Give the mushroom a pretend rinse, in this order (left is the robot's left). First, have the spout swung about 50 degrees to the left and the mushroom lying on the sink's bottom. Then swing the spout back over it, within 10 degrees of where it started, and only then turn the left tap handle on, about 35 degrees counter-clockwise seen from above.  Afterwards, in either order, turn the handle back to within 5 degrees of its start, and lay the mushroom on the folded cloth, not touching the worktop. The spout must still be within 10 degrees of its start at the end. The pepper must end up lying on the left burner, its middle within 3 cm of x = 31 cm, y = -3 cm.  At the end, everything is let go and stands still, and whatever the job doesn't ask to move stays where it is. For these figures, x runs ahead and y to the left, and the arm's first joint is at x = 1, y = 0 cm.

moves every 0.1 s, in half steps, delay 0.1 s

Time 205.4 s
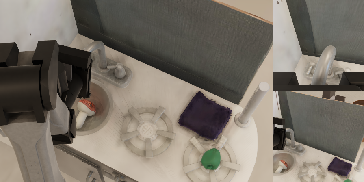C565 R465723365523542588596503474025

R525488473498508494500
R521488481498506494500
R517486485498504494500
R515486487
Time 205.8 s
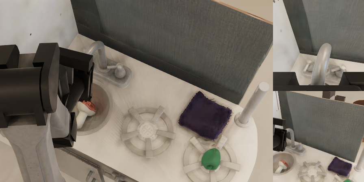C565 R467722363524543587596502472025

R515488487
R515490487
R515492487
R513494489
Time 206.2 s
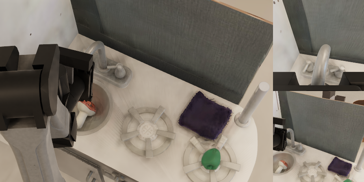C565 R467722362525543587596501472025

R508496494
R504500496
hold
hold
